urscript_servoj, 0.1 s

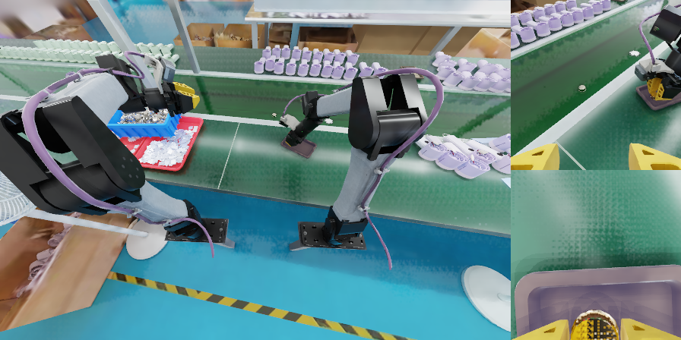R joints 8 116 73 -30 -17 -45, 412 -125 25, 24 32 -92, 82 -58 1, 23. L joints 26 87 73 -44 73 58, 361 229 288, 56 -79 -25, -82 -57 -2, 33. Camera -77 4 573, 50 5 -86, 4 -100 -3
servoj([0.1409, 2.0169, 1.2694, -0.5266, -0.2912, -0.7774]) # right
rq_move(192) # right
servoj([0.4533, 1.5178, 1.2739, -0.7691, 1.2728, 1.0111]) # left
rq_move(163) # left

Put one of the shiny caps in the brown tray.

servoj([0.1404, 2.0589, 1.3060, -0.5321, -0.2825, -0.7712]) # right
rq_move(236) # right
